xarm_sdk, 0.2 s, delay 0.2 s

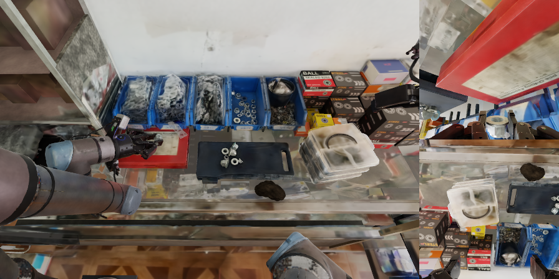R 372 -366 433, 49 -1 -87, -1 100 -2, 87. L 492 203 117, 54 -62 -57, 76 65 1, 30. Camera 79 3 765, 54 1 -84, 1 -100 -1
right.set_servo_cartesian([372.4, -365.6, 432.8, -178.5, 29.2, -178.6])
right.set_gripper_position(848)
left.set_servo_cartesian([492.4, 202.9, 116.9, 179.3, 55.5, 130.2])
left.set_gripper_position(295)

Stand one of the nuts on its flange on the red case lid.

left.set_servo_cartesian([502.7, 221.7, 64.8, 180.0, 59.1, 132.1])
left.set_gripper_position(0)
